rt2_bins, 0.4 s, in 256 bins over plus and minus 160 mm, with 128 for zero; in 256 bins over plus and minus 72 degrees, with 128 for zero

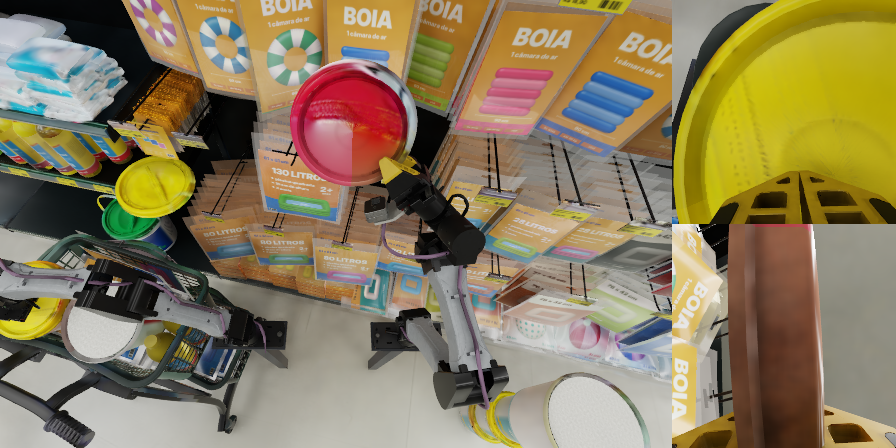R 184 -91 1421, 31 73 61, -92 8 38, 21. L 38 770 1015, 2 51 -86, 100 -8 -2, 0. Camera -172 2 1838, 49 -2 -87, 1 -100 2

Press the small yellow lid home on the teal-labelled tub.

0 128 128 128 128 128 128 255 126 142 166 135 127 126 214
